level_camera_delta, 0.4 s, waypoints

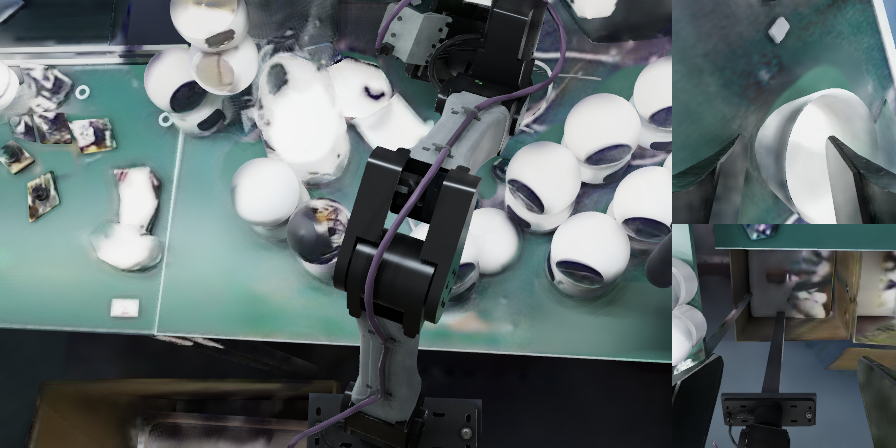R 617 749 254, 3 87 48, 100 0 -6, 87. L -30 1007 503, -43 52 74, 44 -59 67, 51. Camera 1060, -18 95 24, 98 18 0

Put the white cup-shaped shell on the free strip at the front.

L496503499499500500499
